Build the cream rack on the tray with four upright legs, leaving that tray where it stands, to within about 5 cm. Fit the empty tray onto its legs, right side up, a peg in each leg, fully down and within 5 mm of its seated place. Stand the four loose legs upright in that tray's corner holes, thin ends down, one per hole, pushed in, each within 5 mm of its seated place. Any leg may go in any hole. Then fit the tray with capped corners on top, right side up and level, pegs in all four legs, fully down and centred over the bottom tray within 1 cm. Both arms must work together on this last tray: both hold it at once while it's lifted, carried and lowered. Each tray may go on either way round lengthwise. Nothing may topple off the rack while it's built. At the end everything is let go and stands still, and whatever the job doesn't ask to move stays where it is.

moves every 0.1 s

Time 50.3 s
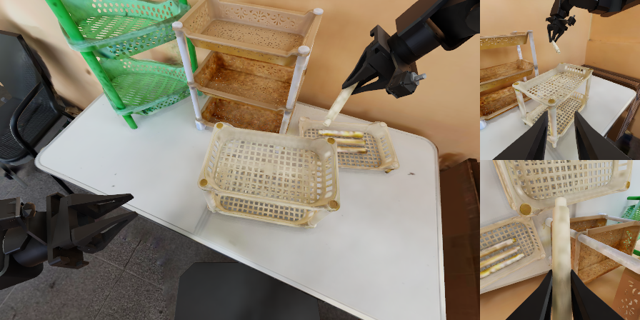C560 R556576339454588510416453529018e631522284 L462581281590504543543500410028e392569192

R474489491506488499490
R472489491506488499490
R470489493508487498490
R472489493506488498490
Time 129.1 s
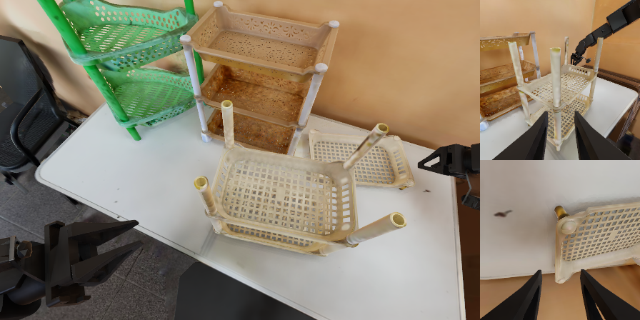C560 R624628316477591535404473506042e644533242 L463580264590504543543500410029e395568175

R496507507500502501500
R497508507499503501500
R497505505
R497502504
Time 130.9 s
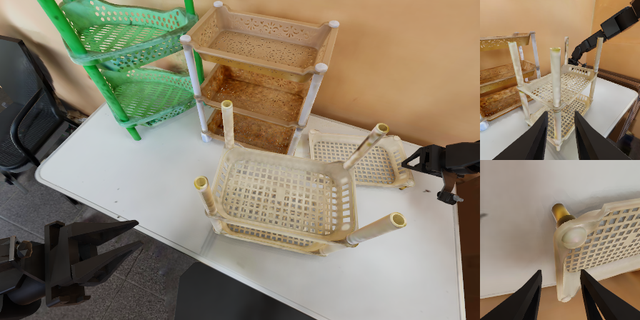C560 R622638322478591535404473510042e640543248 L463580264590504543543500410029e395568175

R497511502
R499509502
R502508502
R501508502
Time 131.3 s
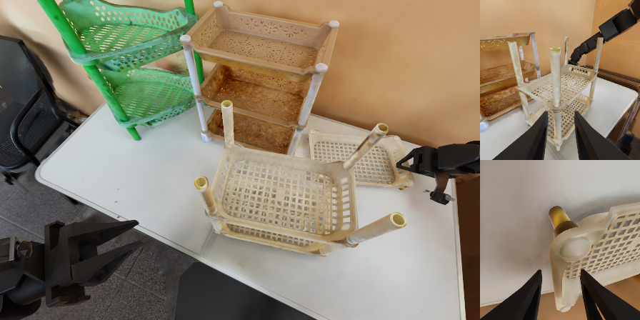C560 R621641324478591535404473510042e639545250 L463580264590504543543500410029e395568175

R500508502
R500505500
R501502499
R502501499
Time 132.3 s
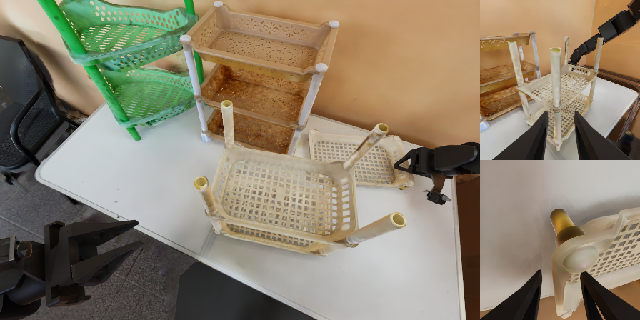C560 R621643324478591535404473510042e638546251 L463580264590504543543500410029e395568175

R500500500500500499460
R500500499500500499460
R499499500500500500472
R500499499500500500490
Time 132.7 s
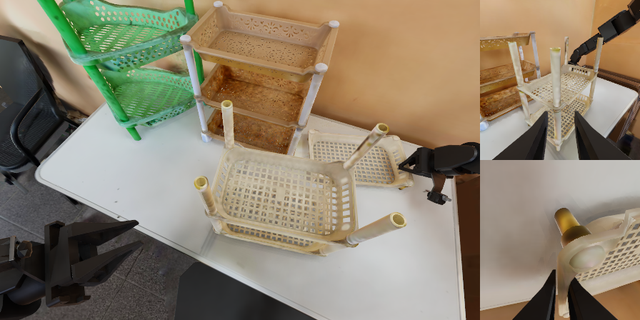C560 R621643324479591535404474510011e639546250 L463580264590504543543500410029e395568175

R500500499500500500490
R499500500500500500490
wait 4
R513501492500503500490
R526501485500505500490
R533501482499506499490
R536502474498506498490
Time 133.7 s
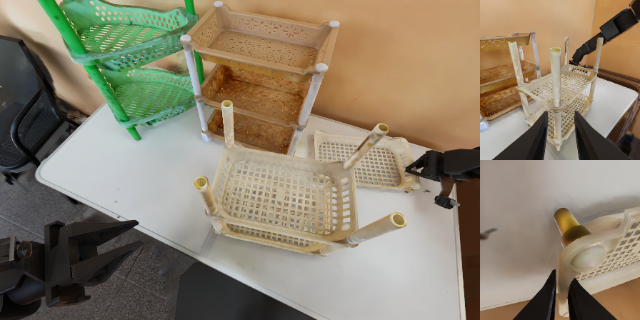C560 R625642321478591536405472512011e640545249 L463580264590504543543500410029e395568175

R535502470499507499490
R534503468498507498490
R526502465498505498490
R518502463499505499490
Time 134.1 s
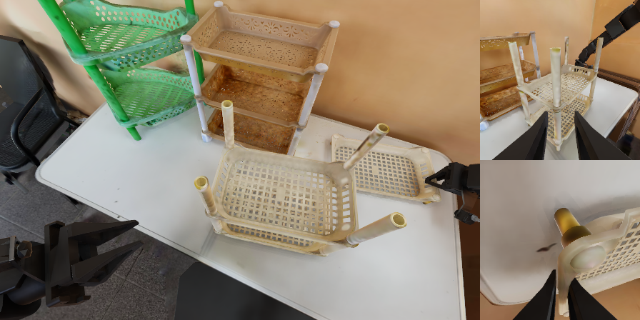C560 R636642311483590539406473521011e643540242 L463580264590504543543500410029e395568175

R515503459498504500490
R510502458497503500490
R505502457498503500490
R502504456497503499490
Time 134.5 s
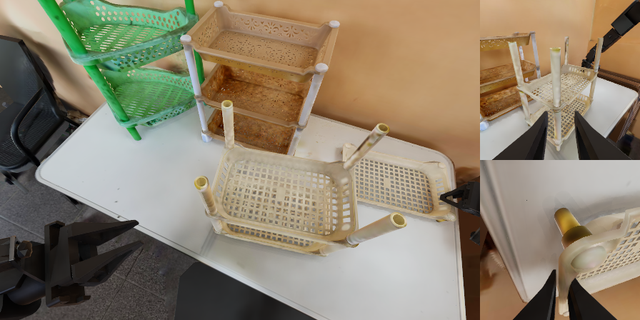C560 R640642297485590541407473526011e645533236 L463580264590504543543500410029e395568175

R498504455497502500490
R495504455497502500490
R495505453496502500490
R492505455496502500490
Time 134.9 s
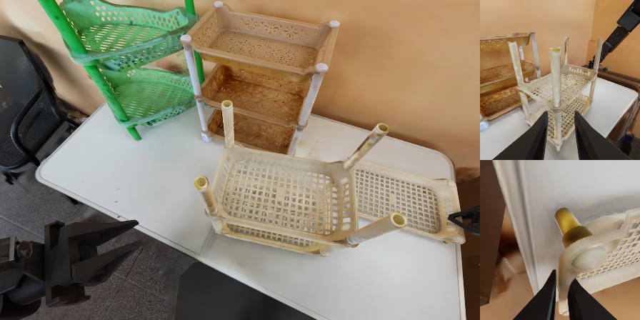C560 R639642284487590542408473530011e646528233 L463580264590504543543500410029e395568175

R491504455497502501490
R490504456496501501490
R490504455496501500490
R489502458498502500490
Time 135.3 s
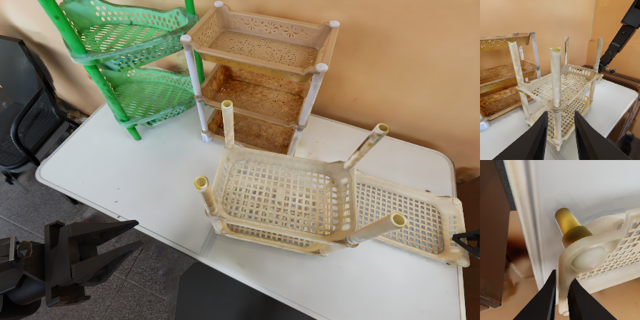C560 R635642271488590543409473532011e647524232 L463580264590504543543500410029e395568175

R489503457496502501490
R488503457496501501490
R488502461497501500490
R488502461496501500490
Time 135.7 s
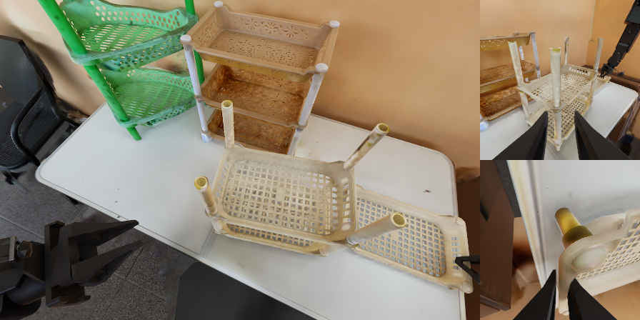C560 R630643258489590542410473535011e647523232 L463580264590504543543500410029e395568175

R492502472497501500490
R494501476
R496501479
R495501476497501500490
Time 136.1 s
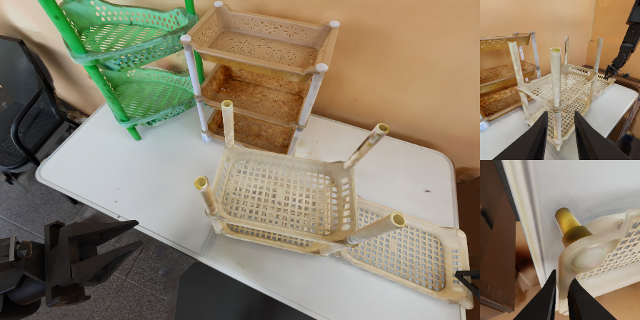C560 R627643252489590542411473536011e647523232 L463580264590504543543500410029e395568175

R496501480
R498501482
R499501484
R499501484
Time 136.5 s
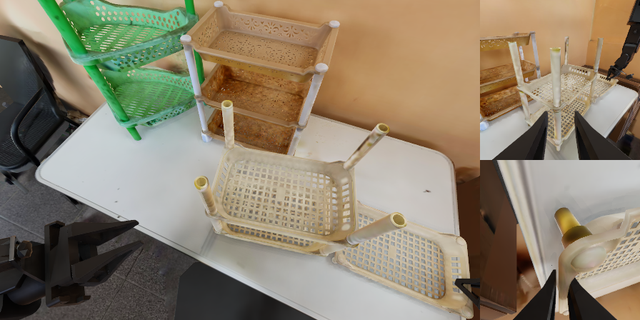C560 R625643248489590542411472537011e647524231 L463580264590504543543500410029e395568175

R499501484
R499501484
R500501486
R501501489
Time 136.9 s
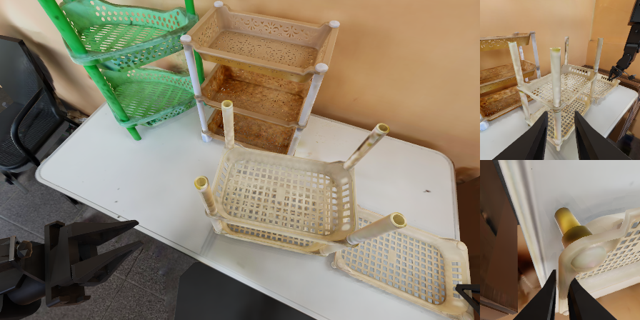C560 R624643246489590542411472537011e647524231 L463580264590504543543500410029e395568175

R502501492
R503501492
R502501492
R502501492
R503501493
R502500495
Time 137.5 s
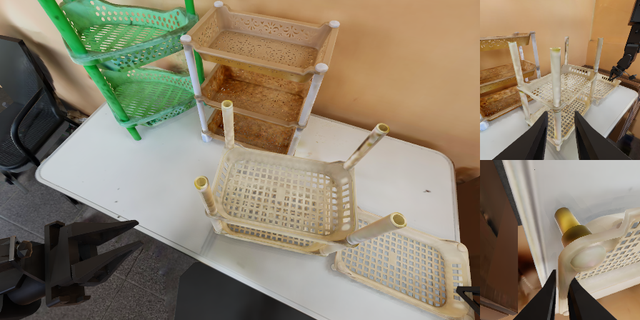C560 R624643244489591541411473537011e647524231 L463580264590504543543500410029e395568175

R501500496
hold
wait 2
R501500499500501500532
R501500500500501500532
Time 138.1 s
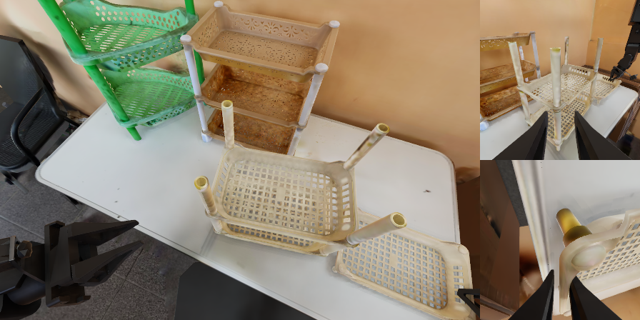C560 R625643243490591539411474537025e647524231 L463580264590504543543500410029e395568175

R500500502500500500527
R499499507502500500507
R499498507
R499499505
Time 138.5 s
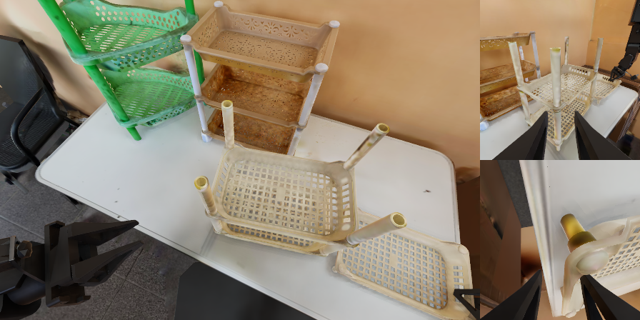C560 R625643242490592539411475537042e647523231 L463580264590504543543500410029e395568175

R500500504
R501484496
R503468489
R505457481
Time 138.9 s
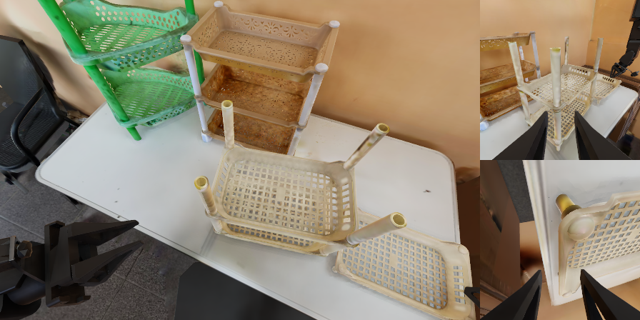C560 R627635242491590542411474537042e647517232 L463580264590504543543500410029e395568175

R503459473497500501500
R496477481497500502500
R496493491
R494502496
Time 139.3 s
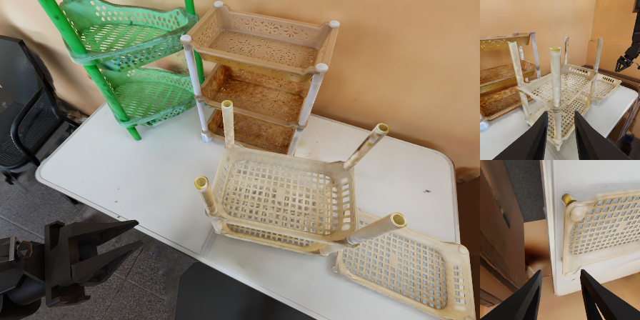C560 R629626237491591540411475538042e646507233 L463580264590504543543500410029e395568175

R493502497
R494502496
R494502496
R496502496
R497502497
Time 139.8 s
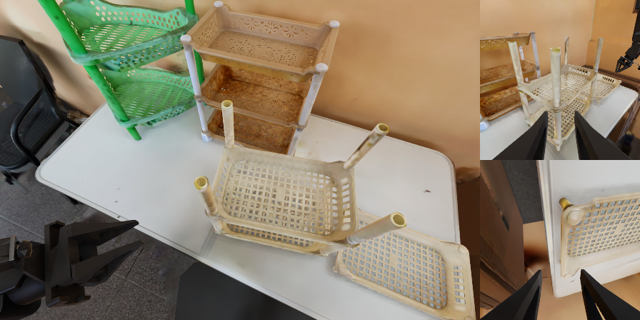C560 R627627237490591540411474538042e646508233 L463580264590504543543500410029e395568175

R498501499
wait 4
B496499499
B492497498
B487495497
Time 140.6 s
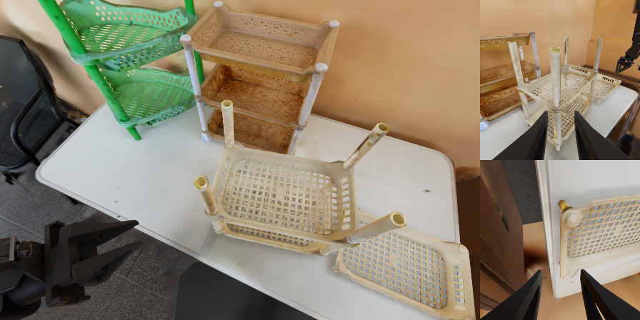C560 R627627236490591540411474538042e646508233 L463580264590504543543500410029e395568175

B484493496
B482492496
B481491496
B481491496
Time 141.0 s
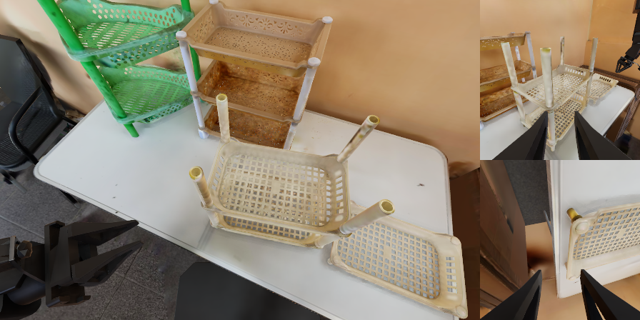C560 R630626238490591540411474537042e649508235 L466580265590504544544500410029e398567176

B481491496
B481492496
B481492496
B481492496
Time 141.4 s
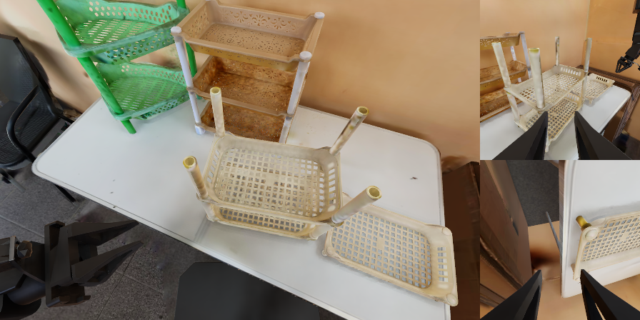C560 R625628234490591540411474537042e644509231 L461582261590504543544500410029e393569172

B481492496
B481491496
B481491496
B481491496
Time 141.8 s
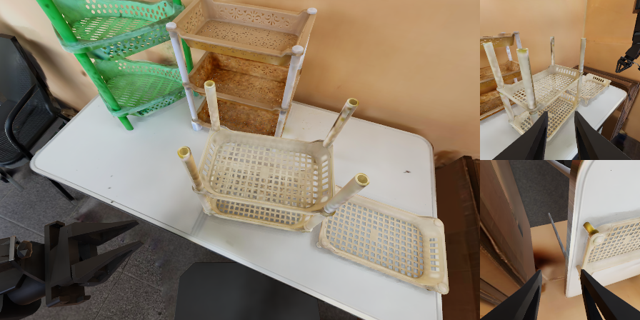C560 R627627238490591540411474537042e646508235 L463580266590504543543500410029e395568176

B481491496
B480492496
B480492496
B481492496
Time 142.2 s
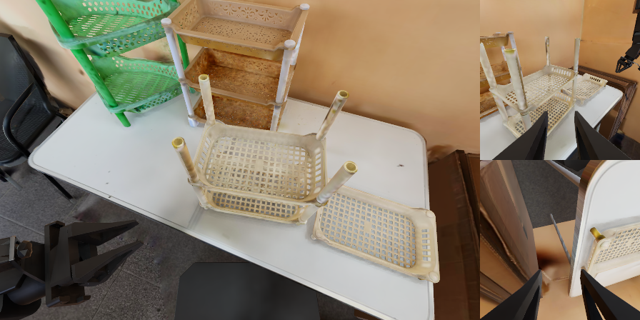C559 R627626236490591540412474539042e646508233 L464580267591504542542500409029e394567179

B481492496
B481491496
B481491496
B481491496
